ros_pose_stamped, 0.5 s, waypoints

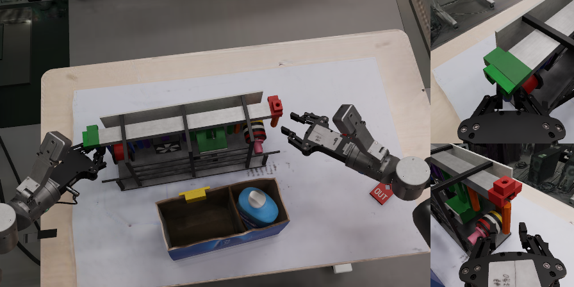R 532 -228 138, 65 72 -26, 74 -67 0, 32. L 537 190 126, 69 -58 -44, -65 -76 -1, 14. Camera 175 -16 1030, 35 -5 -93, -13 -99 0
right_pose: {position: {x: 0.5321, y: -0.2277, z: 0.1380}, orientation: {x: -0.725, y: -0.321, z: -0.556, w: 0.248}}
right_gripper: {position: 0.0315}
left_pose: {position: {x: 0.5367, y: 0.1901, z: 0.1256}, orientation: {x: 0.795, y: -0.294, z: 0.499, w: 0.180}}
left_gripper: {position: 0.0140}

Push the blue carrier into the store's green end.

right_pose: {position: {x: 0.5320, y: -0.2277, z: 0.1381}, orientation: {x: -0.725, y: -0.321, z: -0.556, w: 0.248}}
right_gripper: {position: 0.0324}
left_pose: {position: {x: 0.5364, y: 0.1879, z: 0.1267}, orientation: {x: 0.794, y: -0.293, z: 0.500, w: 0.183}}
left_gripper: {position: 0.0290}
